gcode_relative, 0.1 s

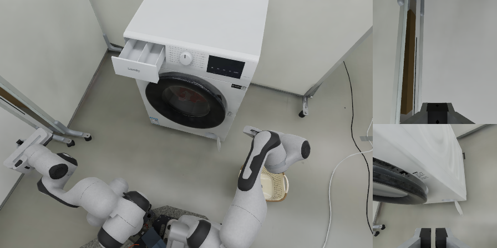R 480 -374 547, 40 54 -74, 5 -82 -57, 4. L 121 647 615, 25 96 -13, -97 25 0, 0. Camera 12 -168 1444, 44 12 -89, 27 -96 0

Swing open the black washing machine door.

T1 G91 G1 X9.1 Y13.6 Z12.8 A1.7 B0.1 C-0.5 S0.0
